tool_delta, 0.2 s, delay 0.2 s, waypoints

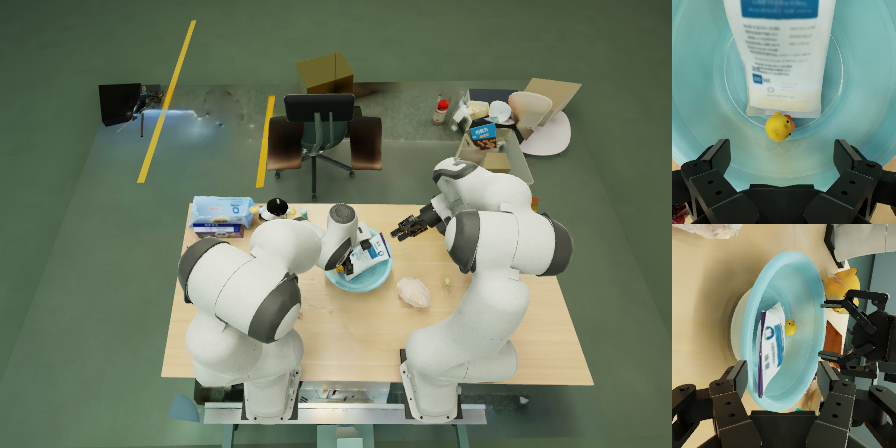R 210 1091 523, -78 55 -30, -52 -83 -19, 58. L 16 1135 452, 0 100 0, 36 0 -93, 85. Camera 1237, 0 89 46, 100 0 0

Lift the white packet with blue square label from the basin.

R501491514501500499500 L500500500500500501501
